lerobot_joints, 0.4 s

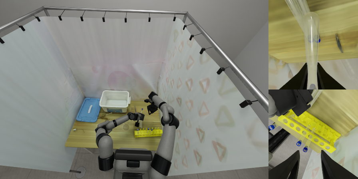R joints -105 19 -109 -61 82 65 -56, 421 -154 280, -25 13 -96, 58 -77 -26, 33. L joints -36 21 -59 -100 -95 -35 -56, 475 -63 103, 52 -17 -84, 28 96 -3, 14. Camera -88 6 1235, 64 1 -77, 5 -100 2
{"right_j1.pos": -104.6, "right_j2.pos": 19.0, "right_j3.pos": -109.3, "right_j4.pos": -60.9, "right_j5.pos": 81.7, "right_j6.pos": 64.9, "right_j7.pos": -56.0, "right_grip.pos": 37, "left_j1.pos": -35.9, "left_j2.pos": 21.2, "left_j3.pos": -59.0, "left_j4.pos": -99.5, "left_j5.pos": -94.7, "left_j6.pos": -35.4, "left_j7.pos": -56.4, "left_grip.pos": 15}

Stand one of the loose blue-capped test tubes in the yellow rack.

{"right_j1.pos": -103.5, "right_j2.pos": 18.5, "right_j3.pos": -109.1, "right_j4.pos": -59.6, "right_j5.pos": 80.6, "right_j6.pos": 63.9, "right_j7.pos": -57.1, "right_grip.pos": 37, "left_j1.pos": -36.8, "left_j2.pos": 27.6, "left_j3.pos": -63.9, "left_j4.pos": -107.8, "left_j5.pos": -108.2, "left_j6.pos": -31.4, "left_j7.pos": -47.1, "left_grip.pos": 9}
